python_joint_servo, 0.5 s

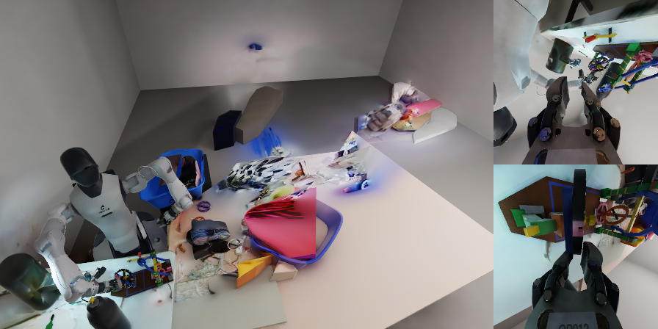R joints -164 83 110 -49 -72 0 -68, 523 -49 170, -15 67 -73, 14 74 65, 14. L joints -51 -52 119 -110 -144 44 -71, 270 278 234, 5 -89 -45, 86 27 -43, 22. Camera 1532 217 1658, -66 42 -62, 53 85 0
right.servo_j([-2.856, 1.445, 1.924, -0.859, -1.257, 0.002, -1.189])
right.gripper.move(0.014)
left.servo_j([-0.886, -0.913, 2.080, -1.912, -2.512, 0.775, -1.238])
left.gripper.move(0.022)

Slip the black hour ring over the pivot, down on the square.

right.servo_j([-2.854, 1.447, 1.922, -0.862, -1.261, -0.002, -1.187])
right.gripper.move(0.024)
left.gripper.move(0.023)
